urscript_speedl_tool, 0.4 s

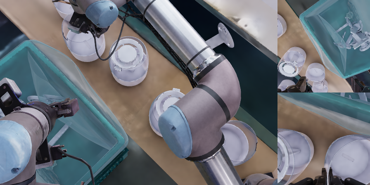R -155 887 520, 8 100 -1, -91 8 41, 5. L -219 642 174, -9 88 46, -98 1 -21, 87. Camera 1066, 0 95 31, 100 0 0

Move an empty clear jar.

speedl(in_tool([0.004, 0.003, 0.029, 0.00, 0.00, 0.00]), a=5) # right
rq_move(255) # right
speedl(in_tool([0.000, 0.000, 0.000, 0.00, 0.00, 0.00]), a=5) # left
rq_move(1) # left
